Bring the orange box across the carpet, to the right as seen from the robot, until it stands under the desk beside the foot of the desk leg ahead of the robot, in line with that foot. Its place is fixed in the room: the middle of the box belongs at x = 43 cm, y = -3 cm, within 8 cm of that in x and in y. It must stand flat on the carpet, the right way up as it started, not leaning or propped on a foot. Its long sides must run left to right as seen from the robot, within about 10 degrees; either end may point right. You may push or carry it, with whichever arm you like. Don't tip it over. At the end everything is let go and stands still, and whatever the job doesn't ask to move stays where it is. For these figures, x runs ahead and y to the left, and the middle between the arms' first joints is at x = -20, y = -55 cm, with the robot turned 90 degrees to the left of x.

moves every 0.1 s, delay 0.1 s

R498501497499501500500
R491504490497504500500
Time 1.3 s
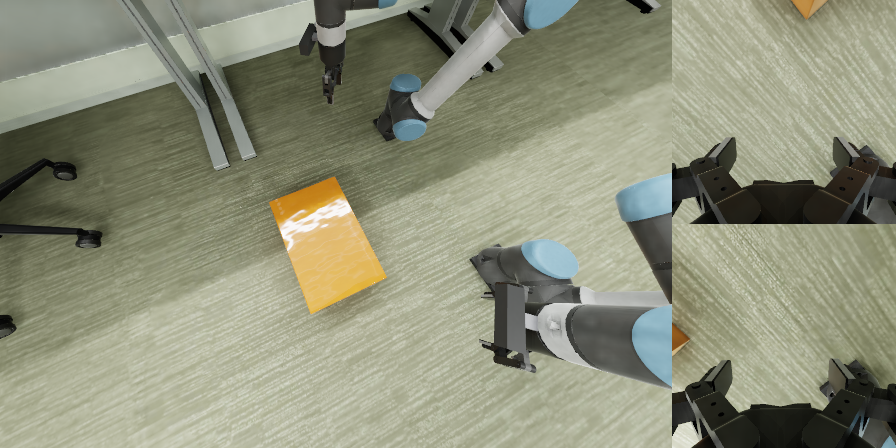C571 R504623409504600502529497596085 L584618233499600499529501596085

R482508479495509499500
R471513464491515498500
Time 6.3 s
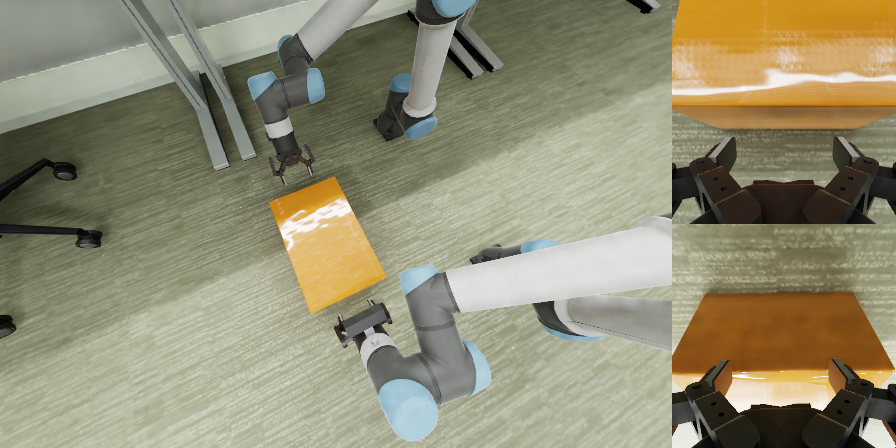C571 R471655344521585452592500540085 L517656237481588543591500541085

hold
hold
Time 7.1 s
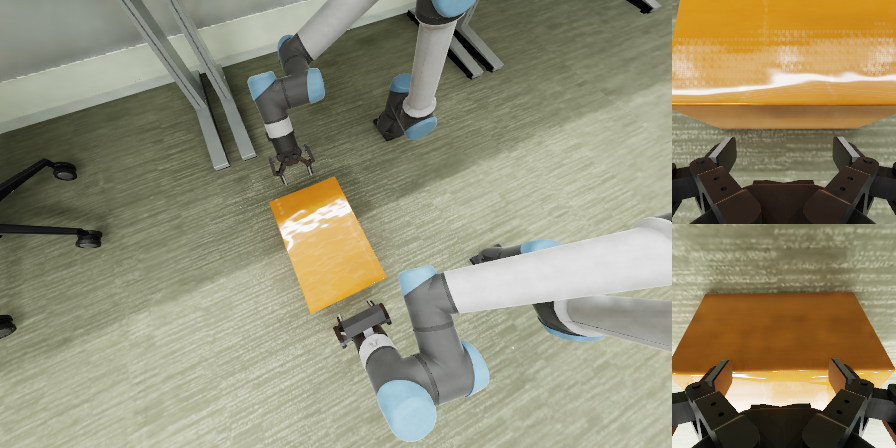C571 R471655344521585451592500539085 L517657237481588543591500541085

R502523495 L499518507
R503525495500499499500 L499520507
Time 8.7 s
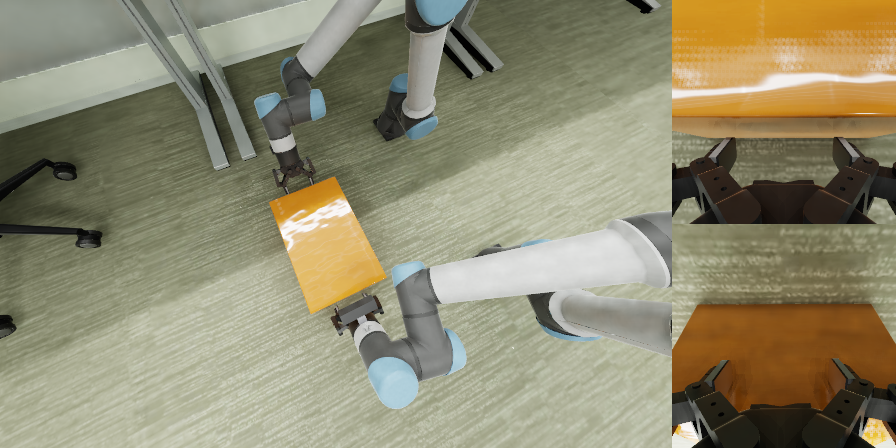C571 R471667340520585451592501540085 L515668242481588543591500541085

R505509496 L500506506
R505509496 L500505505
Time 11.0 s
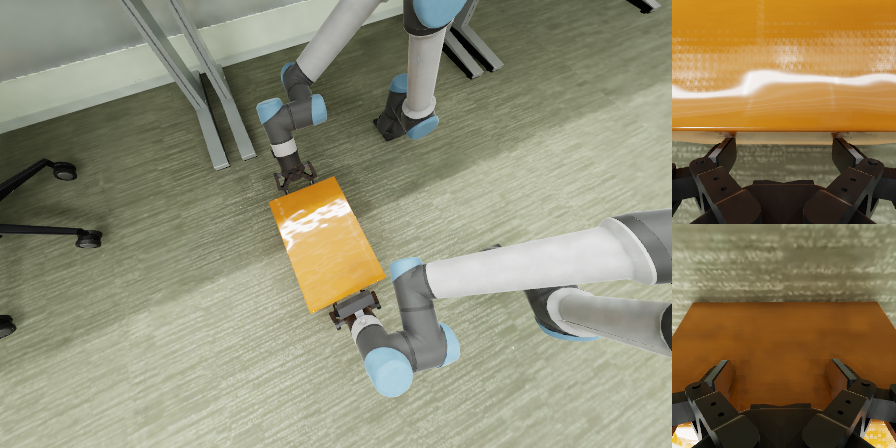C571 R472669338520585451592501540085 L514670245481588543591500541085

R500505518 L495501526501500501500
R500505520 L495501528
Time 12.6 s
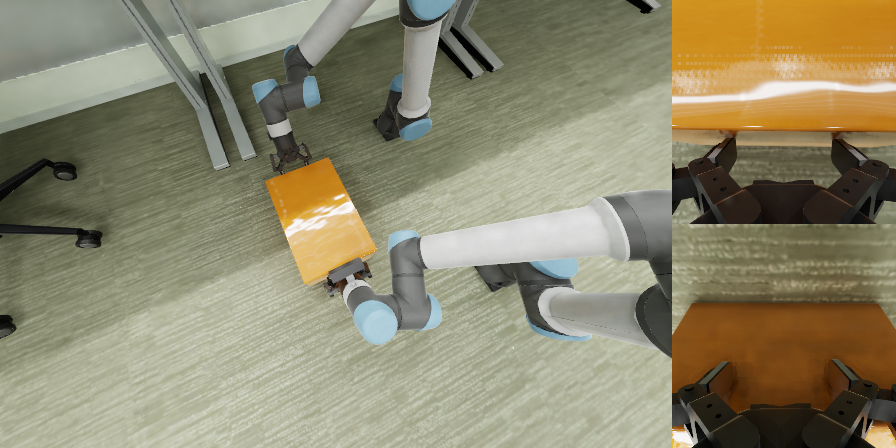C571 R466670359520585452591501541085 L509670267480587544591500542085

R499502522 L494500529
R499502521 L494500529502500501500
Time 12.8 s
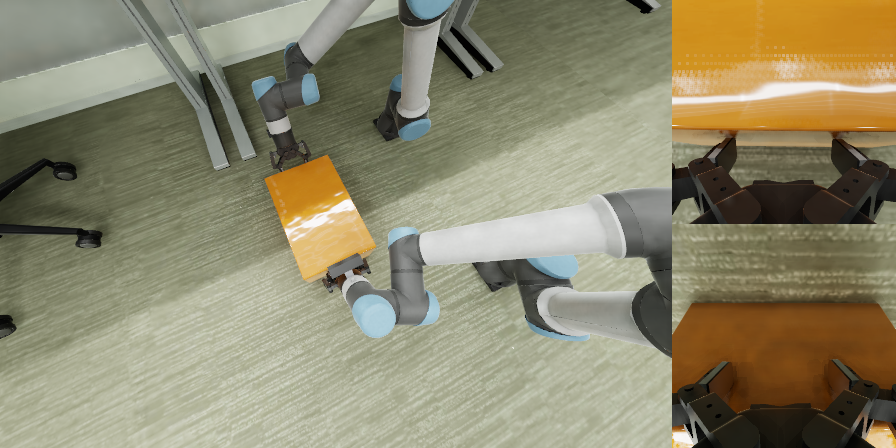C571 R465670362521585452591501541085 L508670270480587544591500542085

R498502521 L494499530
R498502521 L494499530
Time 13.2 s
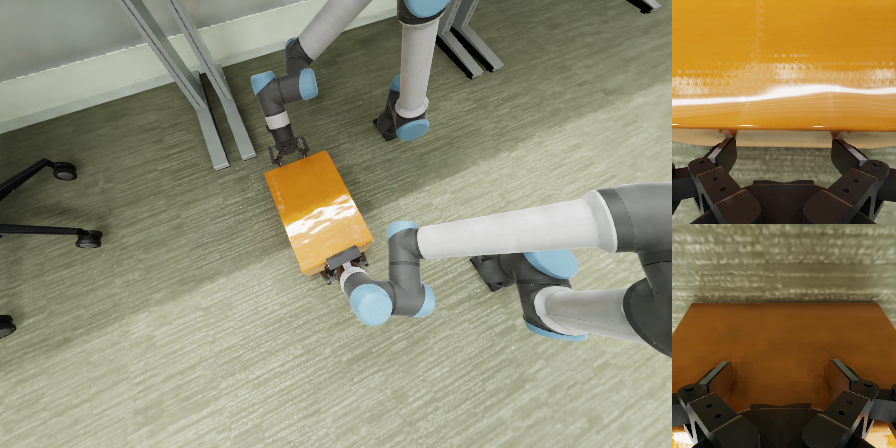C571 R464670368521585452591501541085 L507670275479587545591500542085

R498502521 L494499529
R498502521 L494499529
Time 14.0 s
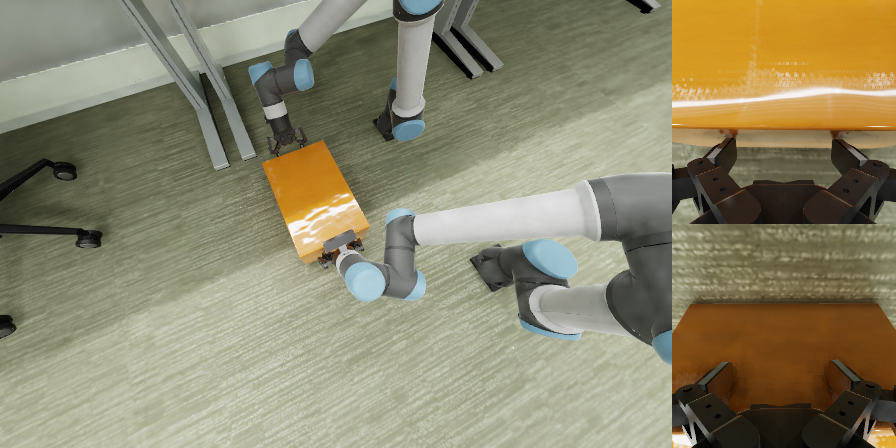C571 R461670379521585452591501541085 L504671287479586546591500542085

R496501521 L492499529
R495501521 L492498529
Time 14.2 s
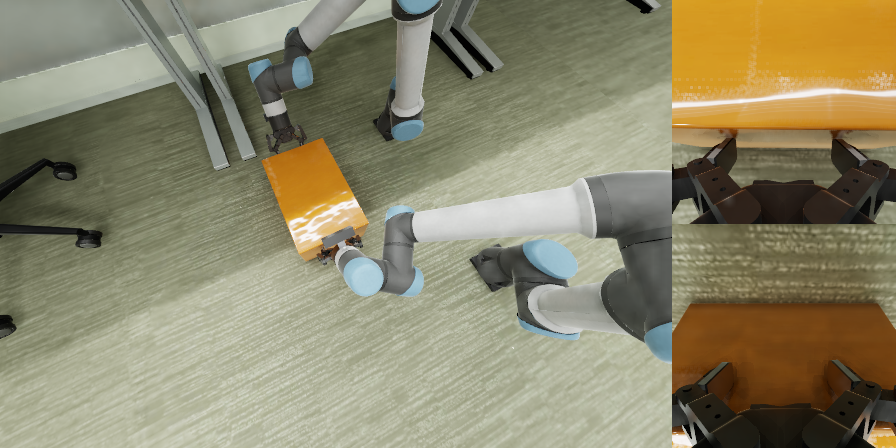C571 R460670382521585452591500541085 L503671290479586546591500542085

R495501521 L492498529
R495501521 L492498529
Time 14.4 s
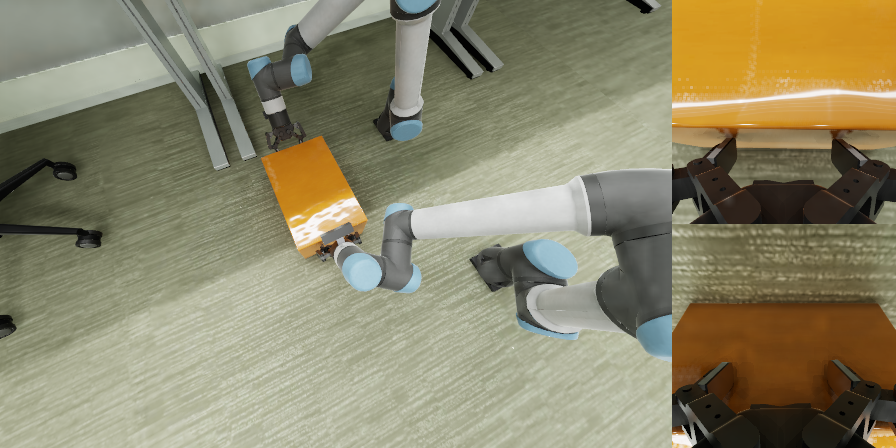C571 R460670385521585452591501541085 L502671293479586547590499543085

R495502521 L492498529
R495502521 L492498529
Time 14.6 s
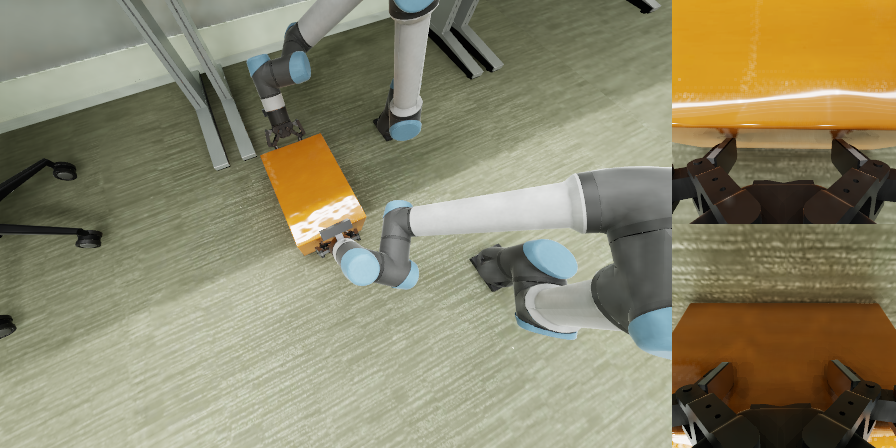C571 R459670388521585452591501542085 L502671296479586547590499543085

R495502520 L492498528
R495503520 L492498528501500501500
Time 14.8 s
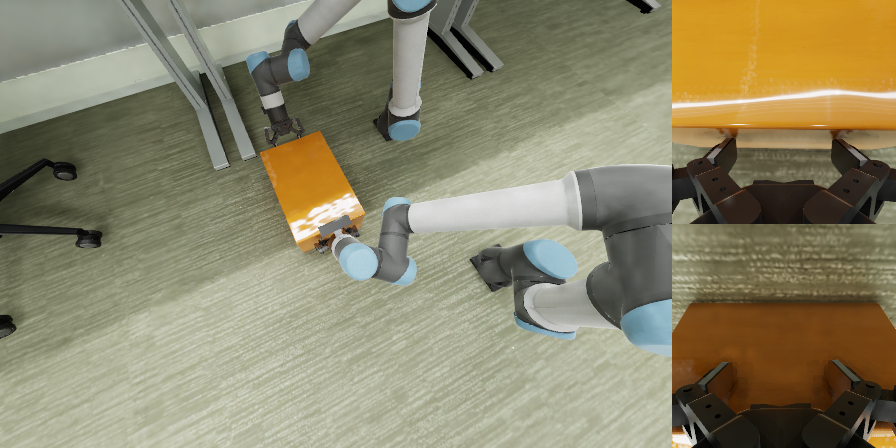C571 R458670391521585452591501542085 L501671299479586547590499543085

R495503520 L491498528
R494503520 L491498528
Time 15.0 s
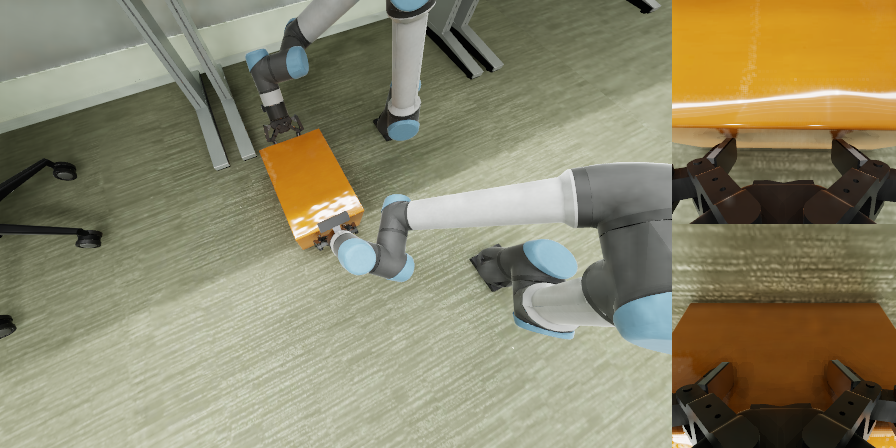C571 R457669393521585452591501542085 L500671301479586547590499543085

R494503521 L491498528501501502500
R494503521 L491498528
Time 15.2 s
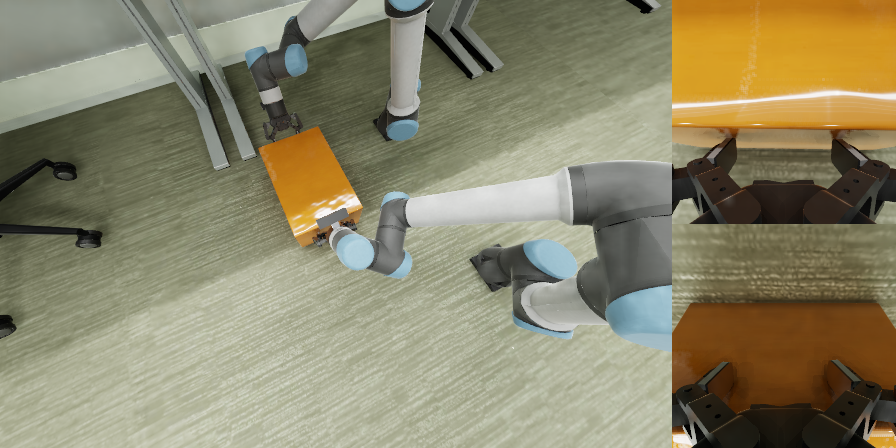C571 R456669396521585452591501542085 L499671304478586547590499543085

R494503521 L491498529
R494503521 L491498529501500501500
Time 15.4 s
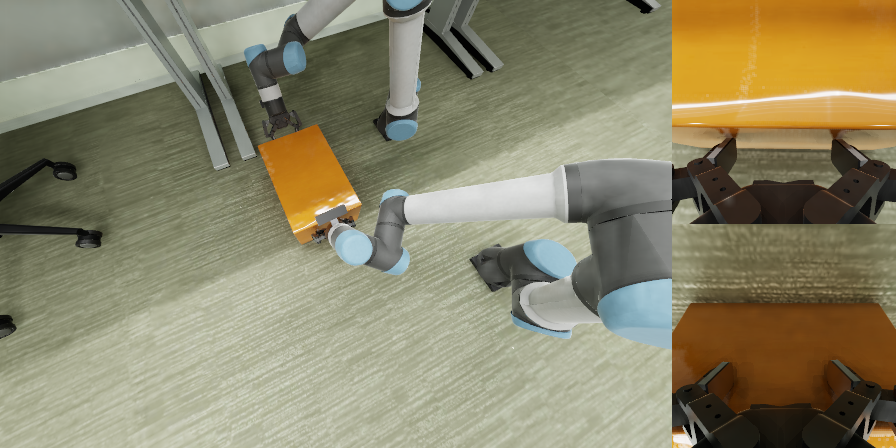C571 R455669399521585452591501542085 L498671307478585547590500543085

R494504520500499499500 L491498528
R494504520 L491498528
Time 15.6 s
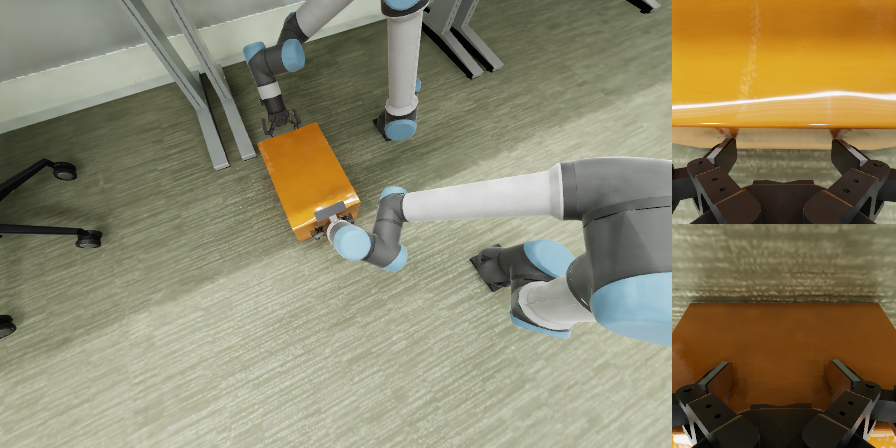C571 R454669402521585452591501542085 L497671310478585547590500543085

R494504520 L491498528502500501500
R494503520 L491498528
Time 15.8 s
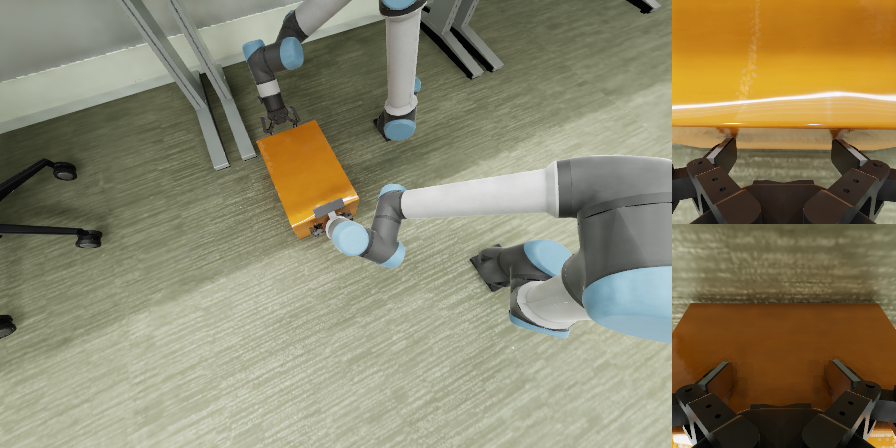C571 R453669405521585452591501542085 L496671313478585548590500543085

R494503520 L490498528
R493503520 L490498528
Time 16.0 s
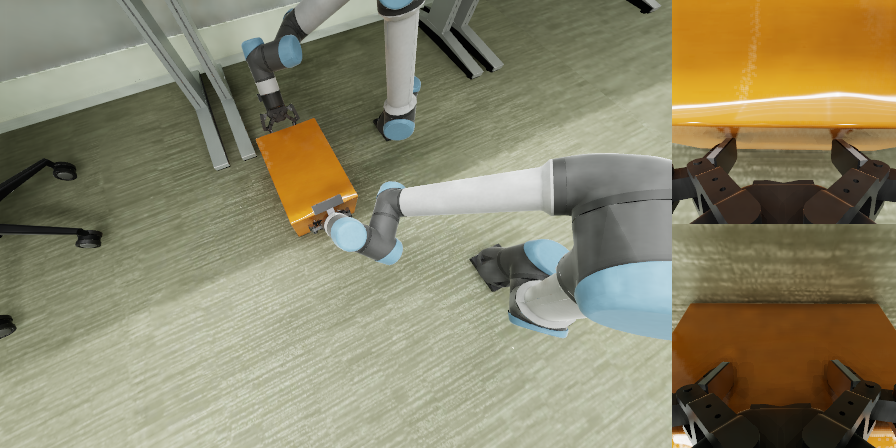C571 R452669407521586453591501542085 L495671315478585548590499543085

R493503520 L490497528
R493504520 L490497528
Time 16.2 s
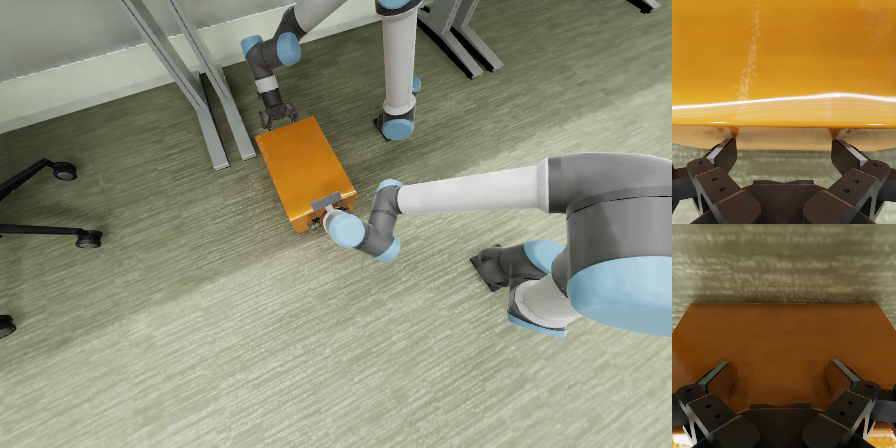C571 R451669410521586453591501542085 L494671318477585548590499543085

R494504520 L491497528
R493504520 L490498528
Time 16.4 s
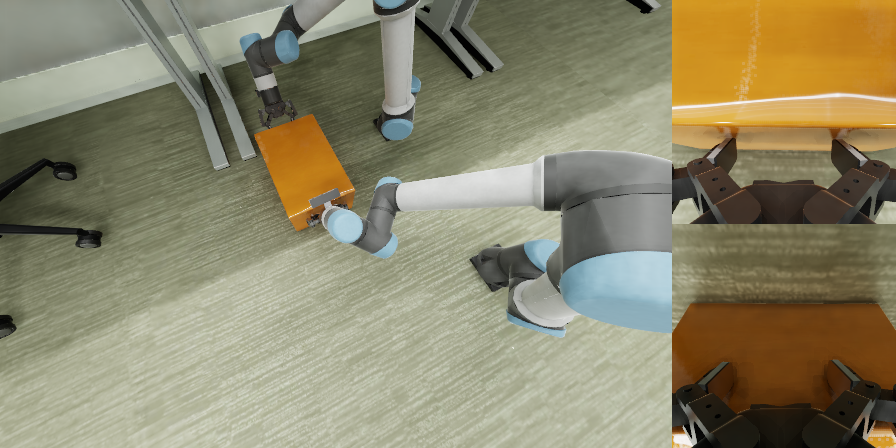C571 R450669413521586453591501542085 L493671321477584548590499543085

R493504520 L490498528501501501500
R493504520 L490498528
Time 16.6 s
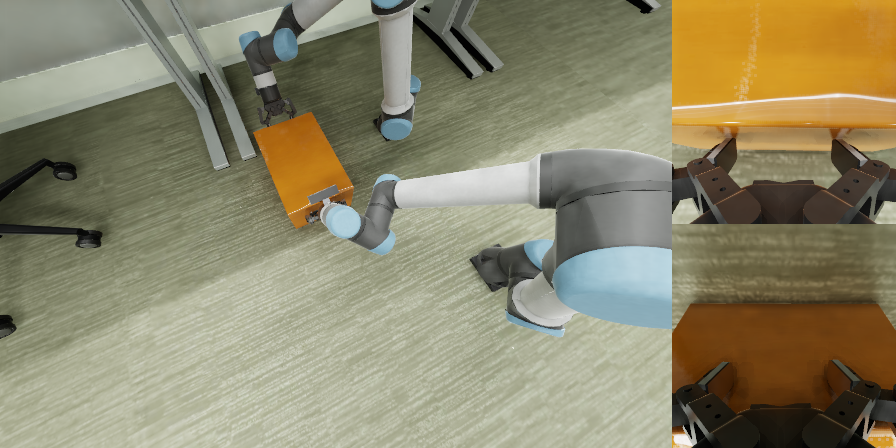C571 R449669416521586453591501542085 L492671324477584549590499543085

R493504520 L490497527
R492503519 L489497528502500501500
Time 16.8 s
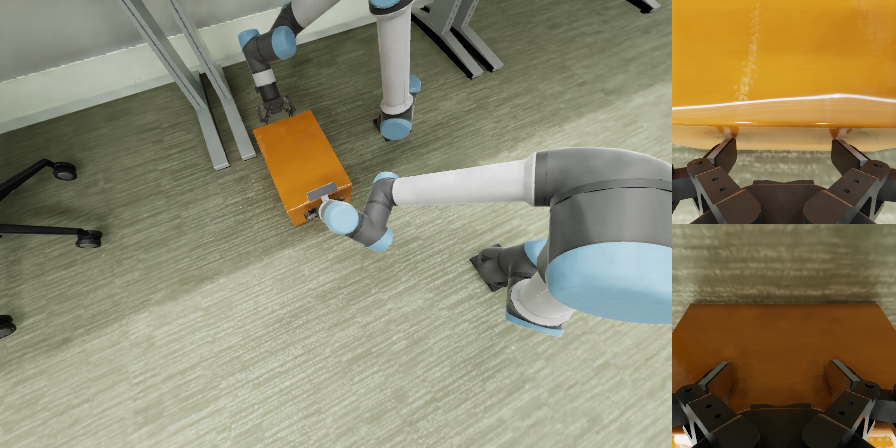C571 R448669419521586453591501542085 L491671327477584549590499543085

R492503519 L489497528
R492503519 L489498528
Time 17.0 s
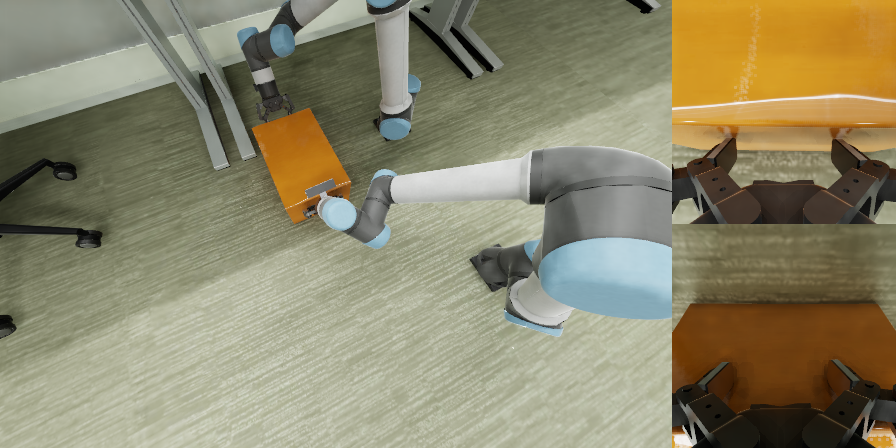C571 R446669421521586453591501542085 L489671329477584549590499543085

R492504519 L490498527
R492504519 L489497527
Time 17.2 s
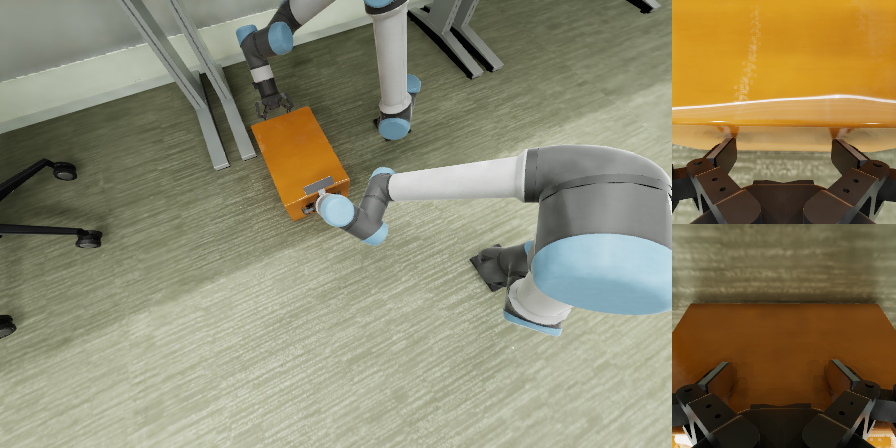C571 R445669424521586453591501542085 L488671332477584550590499543085

R492504519 L489497527
R492504519 L489497527501501502500
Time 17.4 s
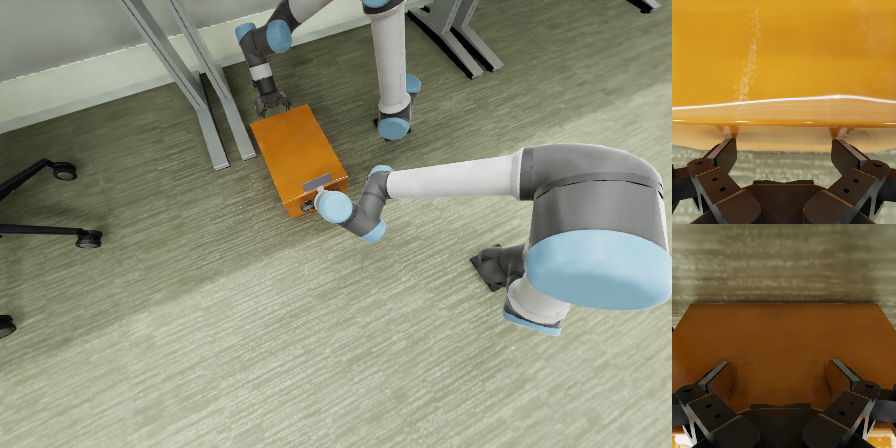C571 R444669427521586453591501542085 L487671335477584550590499543085

R492504519 L489497527
R492504519 L489497528
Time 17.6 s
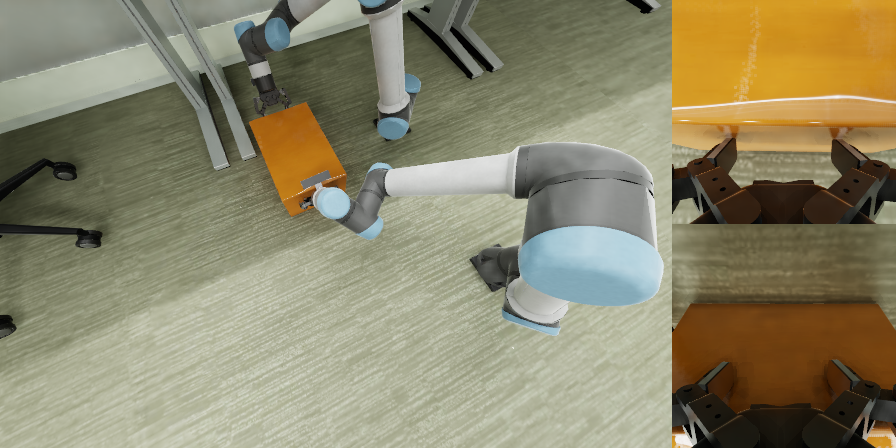C571 R443669429521586453591501542085 L486671337477584550590499543085

R492504520 L489497528
R492504520 L489498528
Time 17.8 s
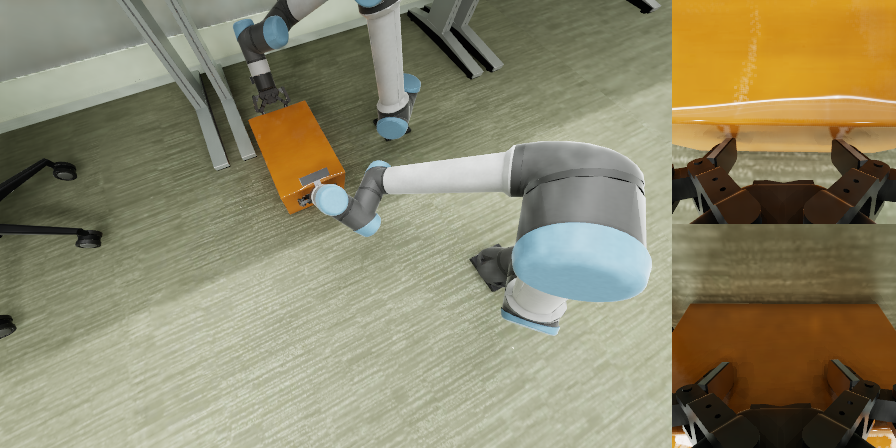C571 R441669432521586453591501542085 L484671340476583550590500543085

R492504519 L490498528
R492504519 L490498527501500501500
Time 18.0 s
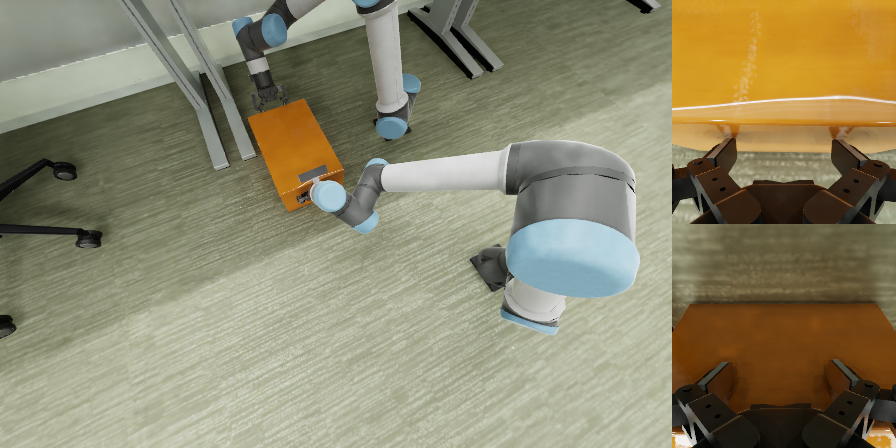C571 R440669435521586453591501542085 L483671343476583550590500543085

R492504519 L490498527
R491504519 L490498527
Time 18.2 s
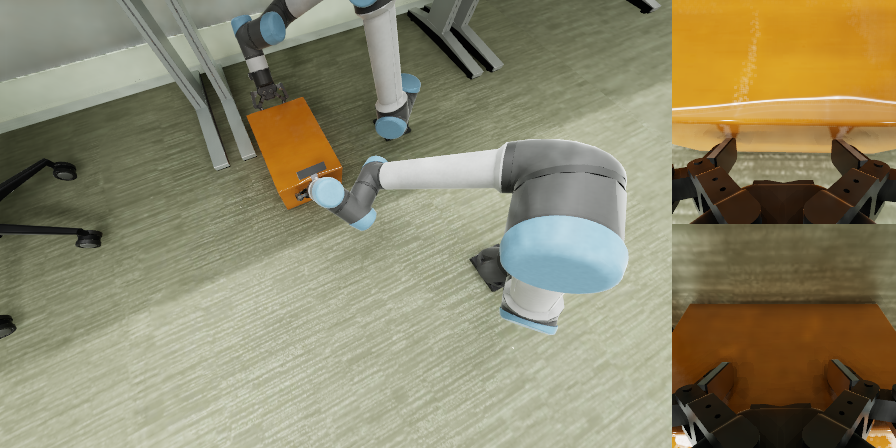C571 R439669437521586453591501542085 L482671345476583550590500543085

R491504519 L490498528
R491504519 L490498528502501501500
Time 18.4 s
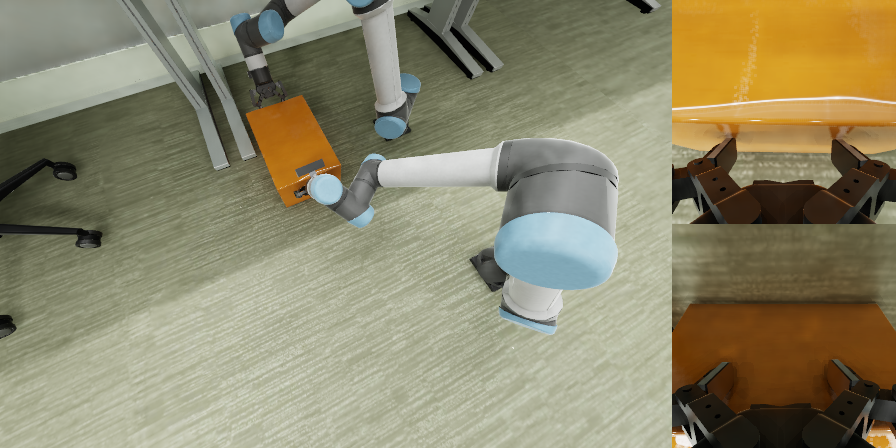C571 R438669440521586453591501542085 L481671348476583550590500543085

R491504519 L490498528
R492504519 L489498528
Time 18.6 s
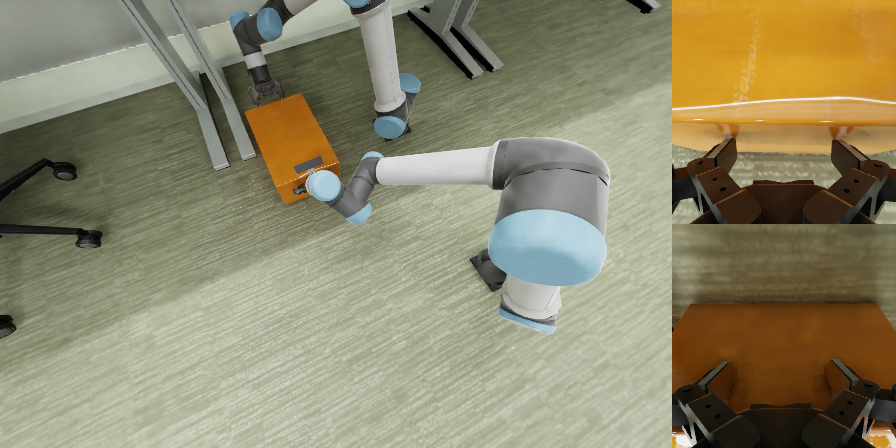C571 R436669443521586453591501542085 L479671351476583551590500543085

R492504519 L490498527
R492504519 L490498527
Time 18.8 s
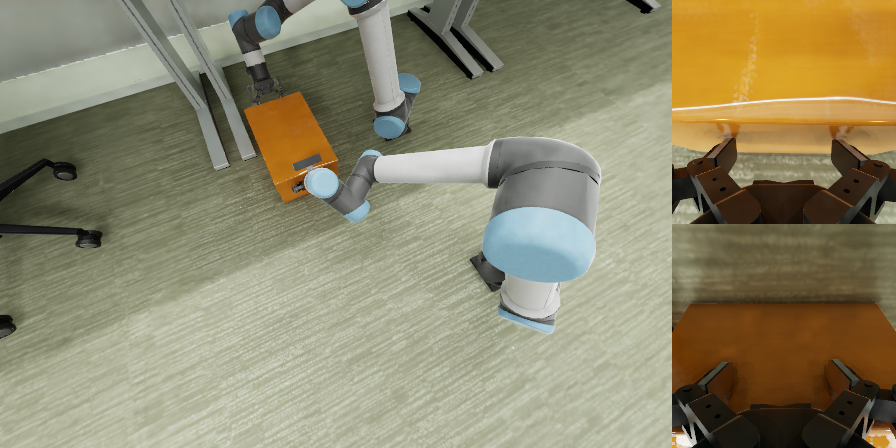C571 R435669446521586453591501542085 L478671353476582551590500543085

R492504519 L490498527
R491504519 L490498528
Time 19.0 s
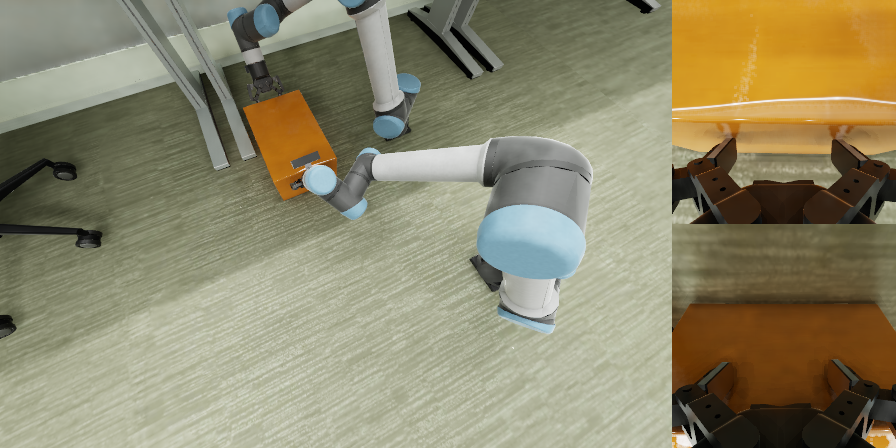C571 R434669448521586453591501542085 L477671356476582552590500543085

R491504519 L490498528
R491504519 L490498528501500501500
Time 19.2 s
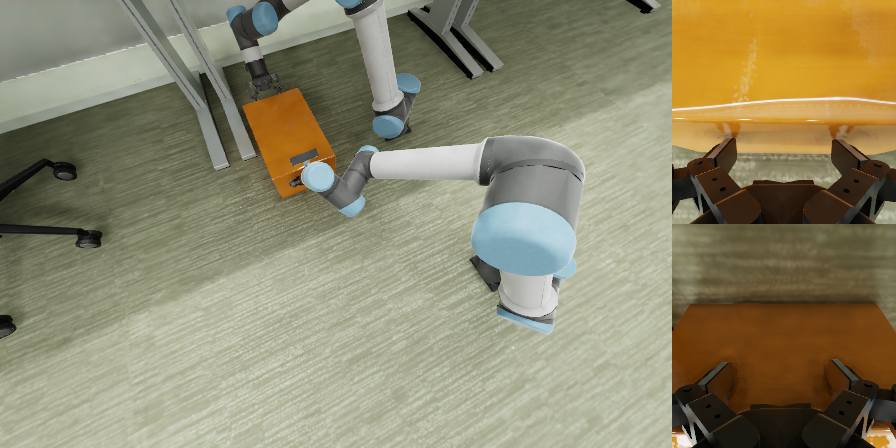C571 R433669451521586453591501542085 L475671359476582552590500543085

R491504519 L490498528
R491505519 L490498528
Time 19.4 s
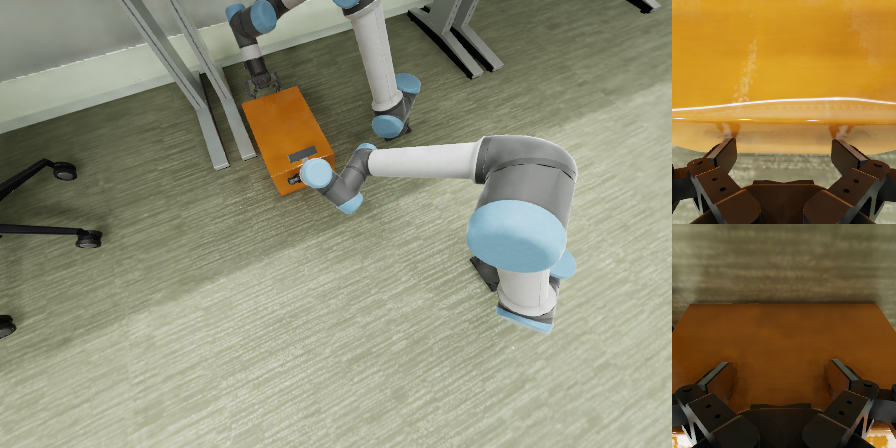C571 R431669454521586453591501542085 L474671361476582552590500543085

R492505518 L491498527
R492505518 L491498527
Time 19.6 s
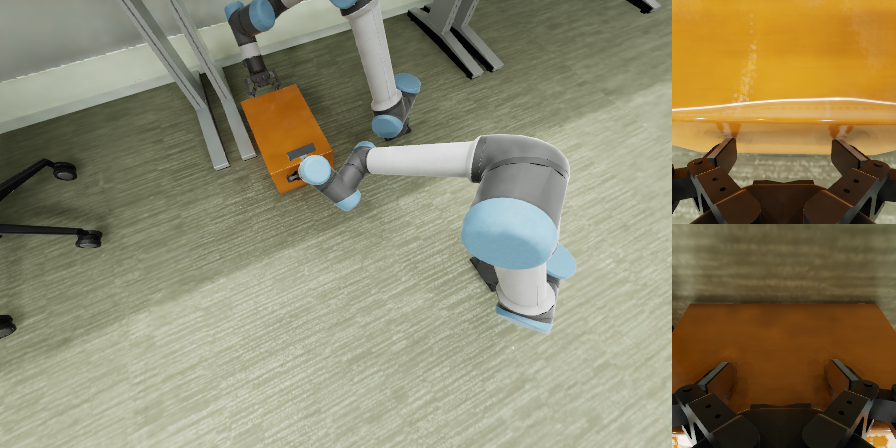C571 R430669456521586453591501542085 L473671364475582552590500543085

R492505518 L491498527501500501500
R491504518 L490498528
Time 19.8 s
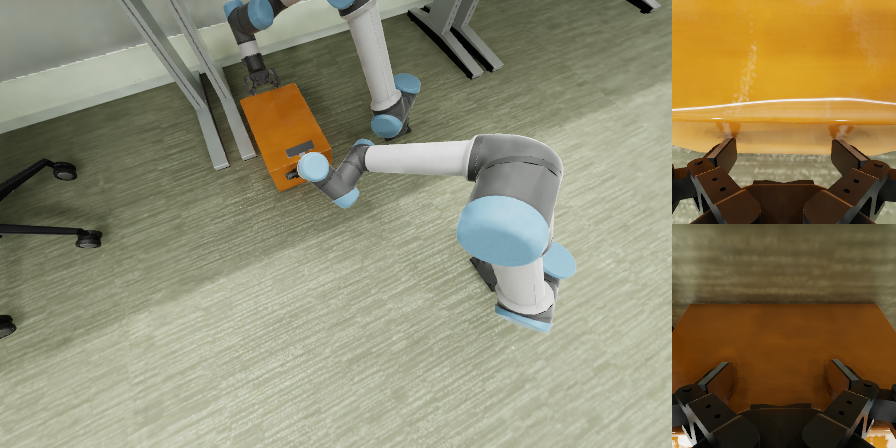C571 R429669459521586453591501542085 L471671367475582552590500543085

R491504519 L490498528
R491504519 L490497528502501501500
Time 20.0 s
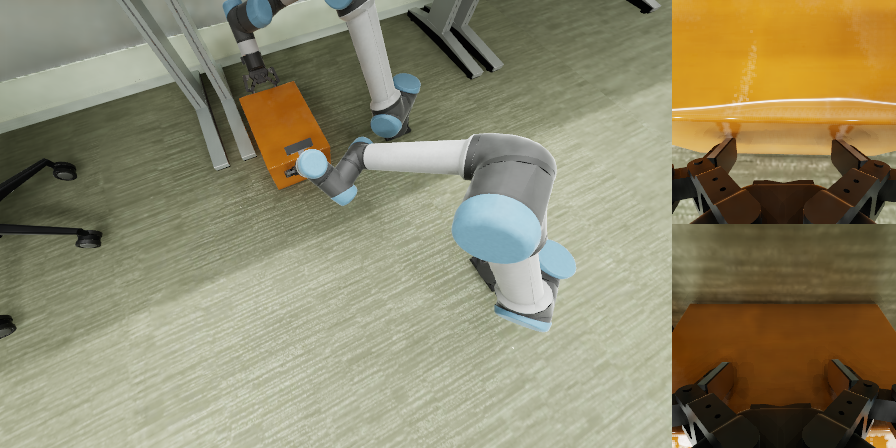C571 R428669462521586453591501542085 L470671369475581552590500543085

R491505519 L490497528
R491505519 L490497528
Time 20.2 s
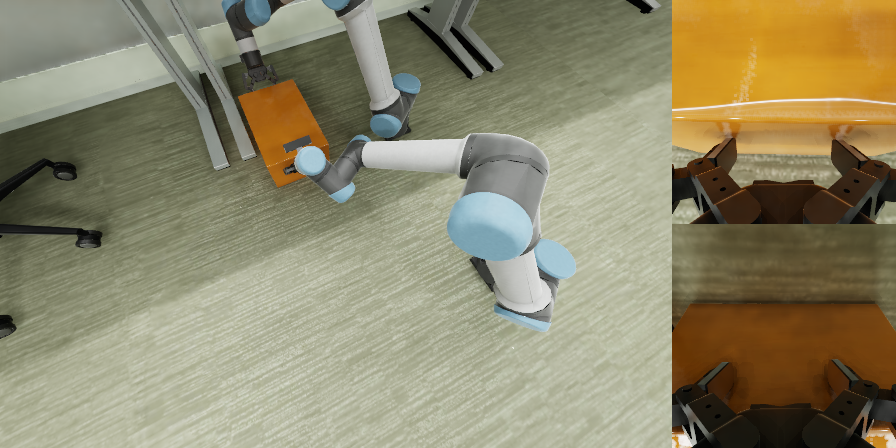C571 R426669464521586453591501542085 L469671372475581553590500543085

R492505518 L491497527
R492505518 L491498528
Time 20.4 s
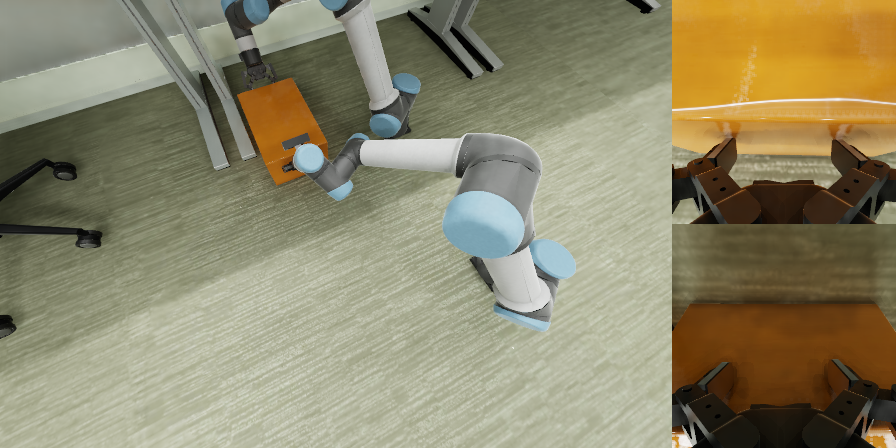C571 R425669467521586453591501542085 L467671375475581553590500543085

R492505518 L491498528
R491505518 L491498528
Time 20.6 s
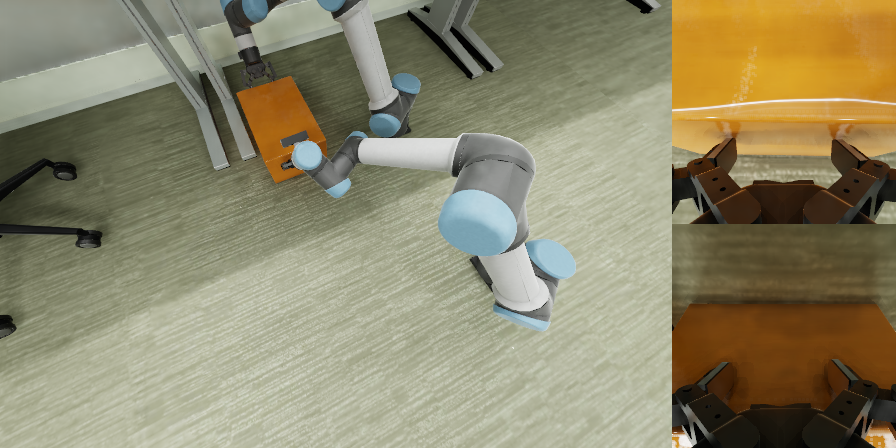C571 R424669470521586453591501542085 L466671378475581553590500543085

R491505518 L491498528
R491505518 L491498528501500501500
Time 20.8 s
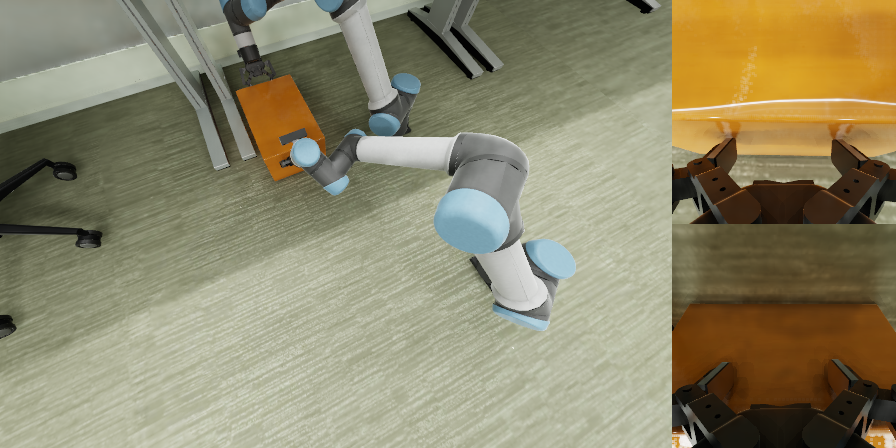C571 R422669472521586453591501542085 L465671380475581553590500543085

R491505519 L491498528
R491505518 L491498528
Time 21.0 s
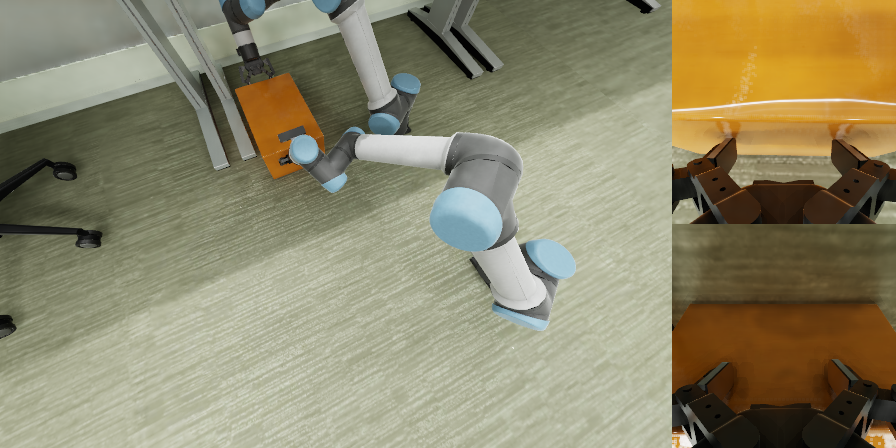C571 R421669475521586453591501542085 L464671383475581553590500543085

R492505517 L491498527
R494505513 L494498522
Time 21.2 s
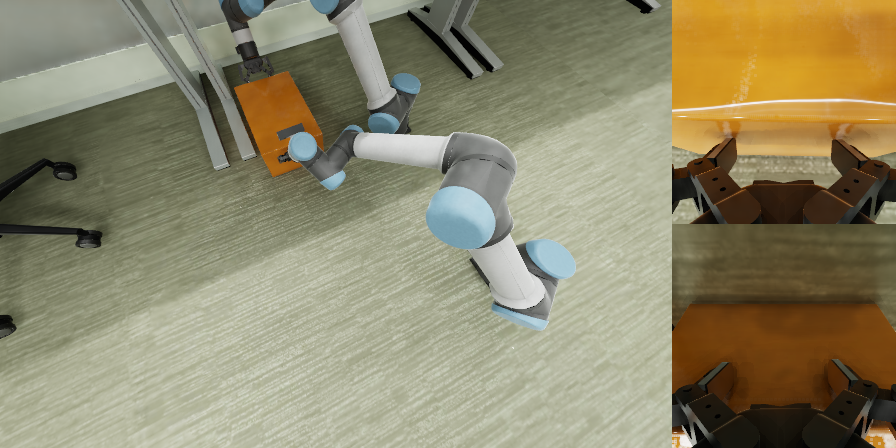C571 R420669478521586453591501542085 L462671386474580554590500543085

R495505512 L494498521
R495505510 L495498520501500501500
